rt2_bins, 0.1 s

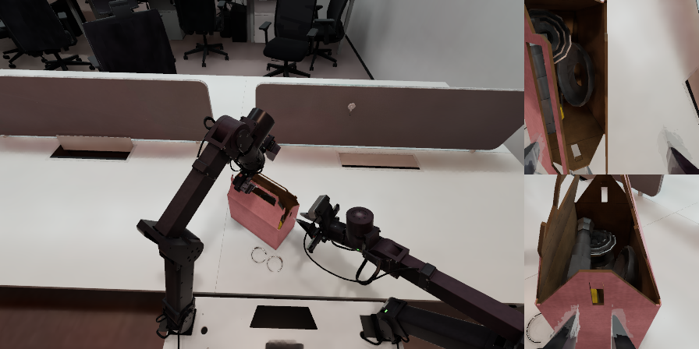R 250 -48 191, 55 75 -37, 81 -59 0, 23. L 335 76 303, 36 -24 -90, 72 -54 44, 87. Camera -100 75 817, 64 0 -77, 2 -100 2

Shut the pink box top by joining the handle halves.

0 128 128 128 128 128 128 186 128 128 118 131 134 128 0
